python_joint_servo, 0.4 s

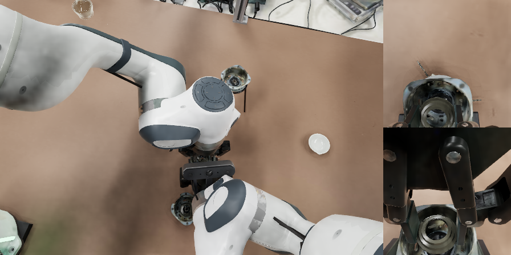R joints 72 34 -8 -119 -104 149 144, 346 14 32, 72 23 -66, 31 -95 0, 76. L joints -31 35 -26 -110 23 139 -86, 357 19 56, -1 0 -100, 28 -96 0, 39. Camera 147 1 757, 38 9 -92, 25 -97 0
right.servo_j([1.260, 0.598, -0.139, -2.070, -1.824, 2.595, 2.518])
right.gripper.move(0.076)
left.servo_j([-0.534, 0.611, -0.453, -1.914, 0.401, 2.427, -1.504])
left.gripper.move(0.039)

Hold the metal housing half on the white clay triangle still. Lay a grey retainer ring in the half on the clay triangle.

right.gripper.move(0.064)
left.servo_j([-0.545, 0.628, -0.440, -1.911, 0.410, 2.441, -1.518])
left.gripper.move(0.000)
